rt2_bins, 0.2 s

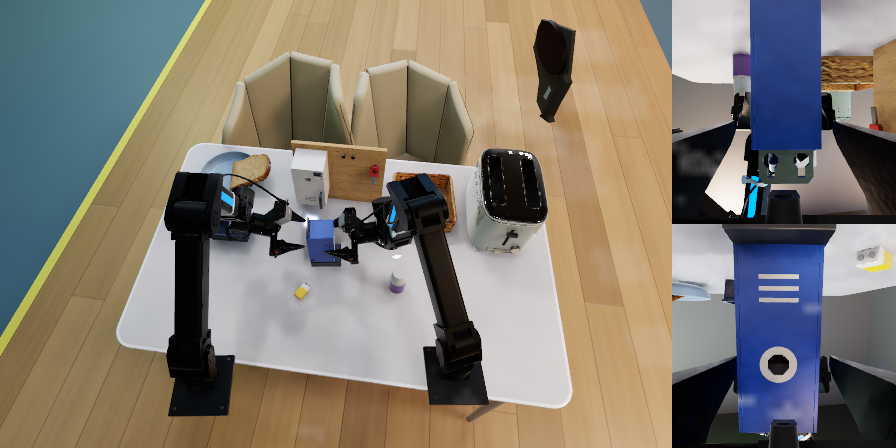R 381 -7 119, 3 97 -26, -100 3 -1, 83. L 386 70 151, -4 -91 -41, 100 -4 1, 83. Camera -191 -28 1101, 54 0 -84, -4 -100 -3

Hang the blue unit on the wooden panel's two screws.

0 128 129 127 129 128 129 124 128 128 128 128 128 128 1
